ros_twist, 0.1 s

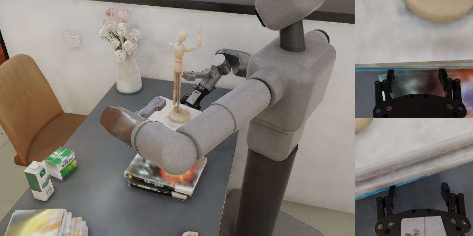R 362 49 88, 18 78 -60, 97 -23 0, 70. L 317 247 95, 4 -67 -74, -100 -6 0, 70. Camera -317 921 892, 50 -62 -60, -78 -63 0

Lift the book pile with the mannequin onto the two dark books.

right_twist: {linear: {x: -0.017, y: 0.050, z: 0.004}, angular: {x: 0.03, y: 0.03, z: 0.11}}
right_gripper: {position: 0.070}
left_twist: {linear: {x: -0.034, y: 0.045, z: 0.001}, angular: {x: 0.00, y: 0.01, z: 0.12}}
left_gripper: {position: 0.070}
